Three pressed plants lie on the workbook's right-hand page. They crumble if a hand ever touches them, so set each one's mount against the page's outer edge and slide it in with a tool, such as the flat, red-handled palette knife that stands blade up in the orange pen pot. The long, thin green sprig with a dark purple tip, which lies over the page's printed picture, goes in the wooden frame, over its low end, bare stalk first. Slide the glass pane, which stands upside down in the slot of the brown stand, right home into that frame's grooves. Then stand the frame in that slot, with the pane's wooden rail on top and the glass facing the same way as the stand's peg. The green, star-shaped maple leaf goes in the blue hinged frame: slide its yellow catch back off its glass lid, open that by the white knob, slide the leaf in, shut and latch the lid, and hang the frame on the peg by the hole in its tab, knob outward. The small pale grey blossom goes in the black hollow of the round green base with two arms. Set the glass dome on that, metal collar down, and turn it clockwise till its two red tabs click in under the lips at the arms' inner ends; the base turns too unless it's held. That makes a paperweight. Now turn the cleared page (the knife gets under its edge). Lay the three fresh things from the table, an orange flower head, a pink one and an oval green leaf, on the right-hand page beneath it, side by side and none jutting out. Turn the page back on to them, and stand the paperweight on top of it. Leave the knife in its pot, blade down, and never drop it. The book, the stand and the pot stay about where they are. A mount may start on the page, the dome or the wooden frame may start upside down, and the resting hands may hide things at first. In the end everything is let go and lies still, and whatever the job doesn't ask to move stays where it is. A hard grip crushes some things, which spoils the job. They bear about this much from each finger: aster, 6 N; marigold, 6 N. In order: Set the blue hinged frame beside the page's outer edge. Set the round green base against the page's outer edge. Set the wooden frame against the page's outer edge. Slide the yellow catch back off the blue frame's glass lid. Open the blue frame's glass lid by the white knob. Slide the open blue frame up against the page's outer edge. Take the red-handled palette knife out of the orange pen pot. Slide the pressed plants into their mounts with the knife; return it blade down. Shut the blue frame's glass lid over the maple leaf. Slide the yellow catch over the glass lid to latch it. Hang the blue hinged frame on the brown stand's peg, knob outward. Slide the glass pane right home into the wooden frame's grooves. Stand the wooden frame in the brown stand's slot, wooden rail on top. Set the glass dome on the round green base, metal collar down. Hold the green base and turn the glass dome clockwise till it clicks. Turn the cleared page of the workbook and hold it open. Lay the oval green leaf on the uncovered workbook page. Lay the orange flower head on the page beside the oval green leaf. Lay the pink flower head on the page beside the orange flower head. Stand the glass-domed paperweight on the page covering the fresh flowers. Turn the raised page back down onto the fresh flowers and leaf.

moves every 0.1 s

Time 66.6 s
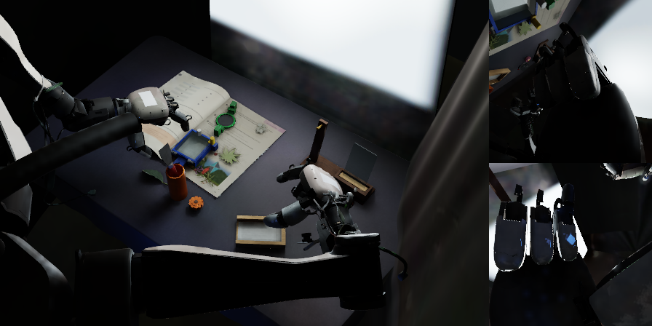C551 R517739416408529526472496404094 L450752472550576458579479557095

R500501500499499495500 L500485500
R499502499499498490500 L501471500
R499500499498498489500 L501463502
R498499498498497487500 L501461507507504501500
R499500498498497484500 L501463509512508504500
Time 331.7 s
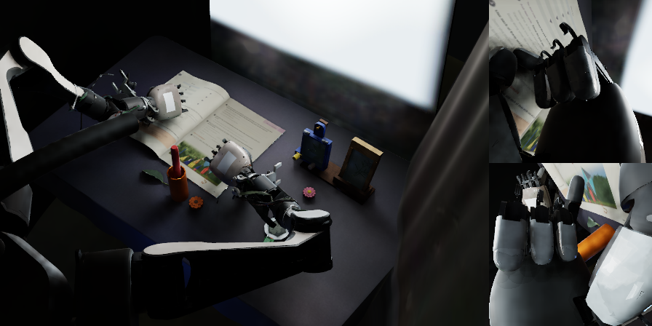C551 R493769458478592533565539435042 L439773515492598517587498549000

L501508498
L501511497
L501511496
L501510494
L500509493497500501500
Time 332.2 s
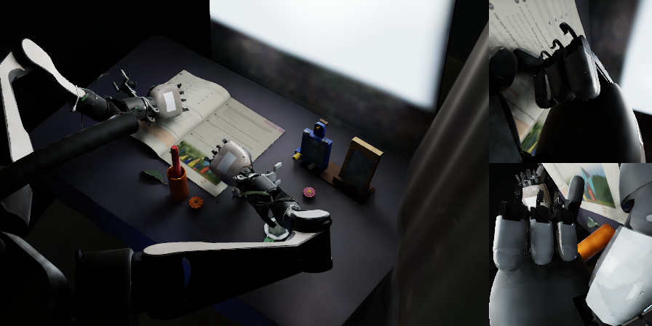C551 R493769458478592533565539435042 L440773516493598520587496549000

L500509492496500502500
L500509492497500502500
L500509492497500501500
L500509492497500501500
L500500500500500500500
hold
L500502499
L500502498
R498498502 L500502498
R496497504 L500502498
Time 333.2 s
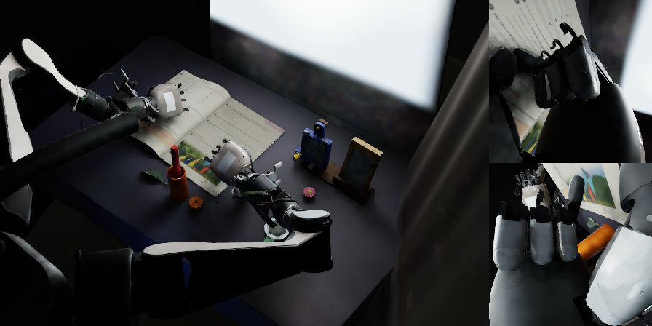C551 R493769458479592533565538434042 L440773516493598520587496549000

R494498506 L500502498
R491498506 L500502498
R491497505 L500502498
R488497505
R487497506
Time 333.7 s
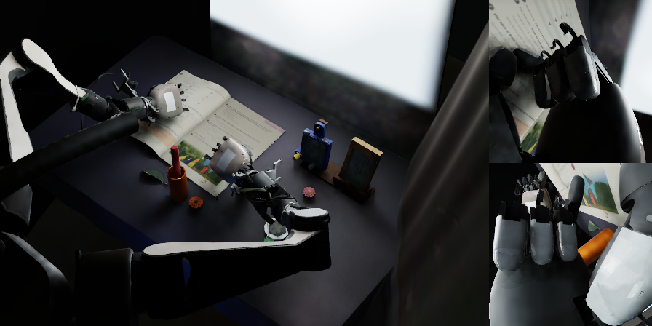C551 R493770460481593532565537433042 L440773516493598520587496549000

R487497505
R486497505
R485497505
R485497505
R487497503501498502500
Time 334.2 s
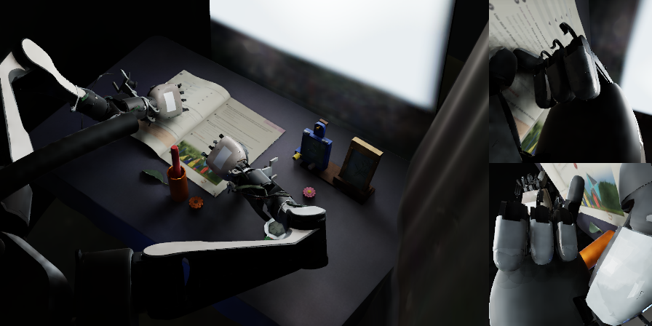C551 R491770461482593533565536433042 L440773516493598520587496549000

R489497502501498502500
R491497501
R491497501
R491497501
R491497501
R492497501
R495497501
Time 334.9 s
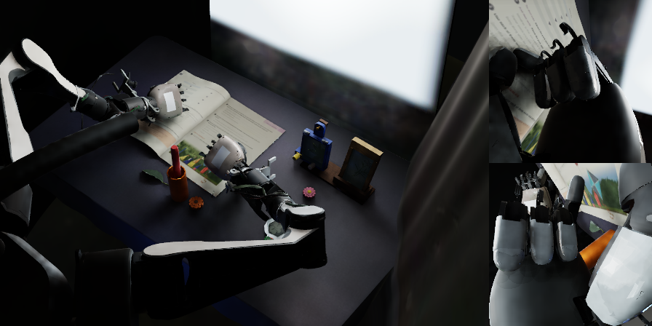C551 R490770462481593533565537434042 L440773516493598520587496549000

R497498501
R498499500
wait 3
R498499501
R496500502
R496500502
R497500501
R498501500
R497501500
R498501500
R498501500
R498501500
R498501500
R498494500
R498489500
R498483500
